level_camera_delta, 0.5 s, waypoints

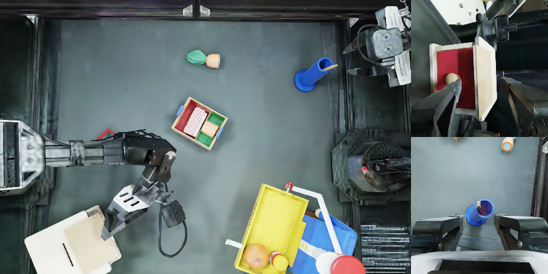R 344 639 241, -51 86 2, -21 -15 97, 36. L -181 710 -134, -50 29 -81, -29 -95 -16, 52. Camera 835, 4 99 11, 100 -4 0

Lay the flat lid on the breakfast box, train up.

R500500500500500500499 L481511469500500500499
